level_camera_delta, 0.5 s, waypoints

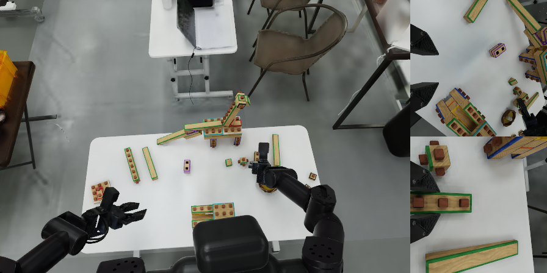R 249 1434 558, 5 87 50, 100 -1 -9, 31. L -283 1230 280, 54 75 37, 77 -26 -59, 42. Camera 1464, -1 89 45, 100 1 0

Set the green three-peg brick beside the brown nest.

R507455454501536501469 L500500500500500500501
